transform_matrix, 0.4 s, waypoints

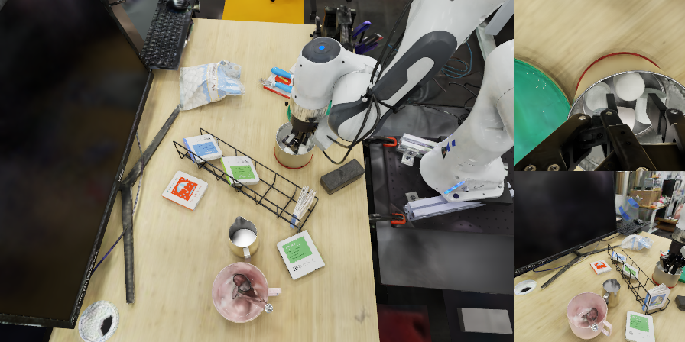R 416 -32 69, 0 0 -100, 64 77 0, 34. Camera 497 466 854, 3 -46 -89, -100 -8 0
matrix: -0.772 0.635 0.003 0.416 0.635 0.772 -0.002 -0.032 -0.004 0.000 -1.000 0.069; gripper: 0.034

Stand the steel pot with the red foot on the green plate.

matrix: -0.765 0.644 0.003 0.415 0.644 0.765 -0.002 -0.031 -0.004 0.000 -1.000 0.101; gripper: 0.033
